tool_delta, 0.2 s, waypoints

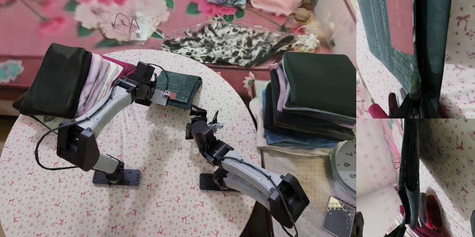R 62 792 432, -25 36 90, -11 91 -40, 98. L -113 769 531, 16 85 50, -24 53 -81, 9. Camera 944, 1 88 47, 100 -1 0

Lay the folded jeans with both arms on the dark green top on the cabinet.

R502493537501500500500 L499501502500499500491
